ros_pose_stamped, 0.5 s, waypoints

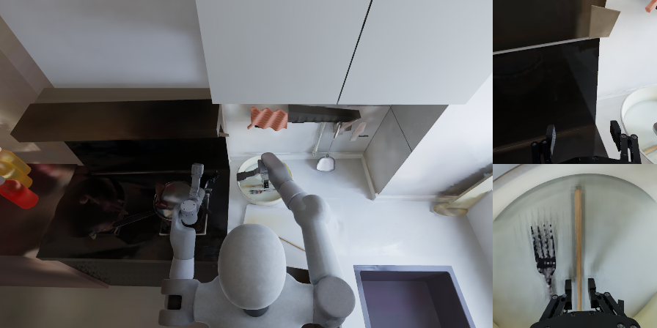R 618 -46 50, 20 4 -98, 96 17 21, 21. L 565 220 246, 95 -14 -28, -14 -99 -1, 71. Camera -120 1 1307, 56 3 -82, 3 -100 -2
right_pose: {position: {x: 0.6179, y: -0.0455, z: 0.0496}, orientation: {x: 0.637, y: 0.763, z: 0.082, w: 0.064}}
right_gripper: {position: 0.0206}
left_pose: {position: {x: 0.5654, y: 0.2198, z: 0.2461}, orientation: {x: 0.797, y: -0.060, z: 0.599, w: 0.040}}
left_gripper: {position: 0.0706}

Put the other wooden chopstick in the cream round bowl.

right_pose: {position: {x: 0.5812, y: -0.0637, z: 0.1237}, orientation: {x: 0.674, y: 0.733, z: 0.073, w: 0.055}}
right_gripper: {position: 0.0215}
